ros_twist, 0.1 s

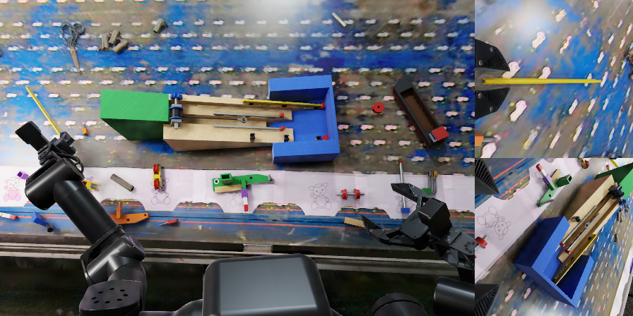R 269 -282 203, 55 54 -64, 70 -71 0, 103. L 487 661 24, 54 45 -71, 64 -77 0, 20. Camera 153 -7 1102, 24 7 -97, 1 -100 -7

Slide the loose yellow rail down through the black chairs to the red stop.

right_twist: {linear: {x: 0.000, y: 0.000, z: 0.000}, angular: {x: 0.00, y: 0.00, z: 0.00}}
right_gripper: {position: 0.103}
left_twist: {linear: {x: -0.003, y: 0.007, z: -0.007}, angular: {x: 0.00, y: 0.00, z: 0.00}}
left_gripper: {position: 0.021}
